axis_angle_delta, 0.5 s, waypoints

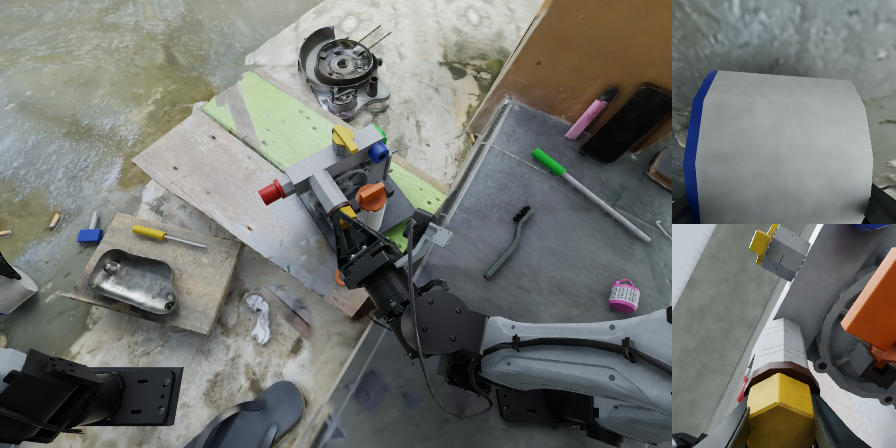R 230 -15 287, 86 51 -1, 24 -43 -87, 28. L 182 662 79, -24 -8 -97, 73 -67 -13, 62. Camera 54 0 692, 39 0 -92, 0 -100 0

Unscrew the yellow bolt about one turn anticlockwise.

right position: 0.0 0.0 0.0; rotation: 0.86 0.51 -0.02 0.2; gripper: 0.0
left position: 3.1 0.5 -0.7; rotation: -0.09 -0.03 -1.00 32.8; gripper: 5.1
